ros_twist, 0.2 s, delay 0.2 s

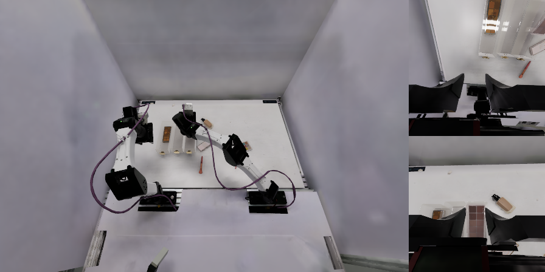R 470 143 128, 93 -1 -37, -2 -100 -1, 49. L 265 363 199, 40 3 -91, 9 -100 0, 55. Camera -196 25 966, 54 2 -84, 0 -100 -2

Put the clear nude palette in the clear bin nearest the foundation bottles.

right_twist: {linear: {x: -0.013, y: -0.018, z: -0.071}, angular: {x: -0.13, y: 0.11, z: 0.00}}
right_gripper: {position: 0.006}
left_twist: {linear: {x: 0.000, y: 0.000, z: 0.000}, angular: {x: 0.00, y: 0.00, z: 0.00}}
left_gripper: {position: 0.055}
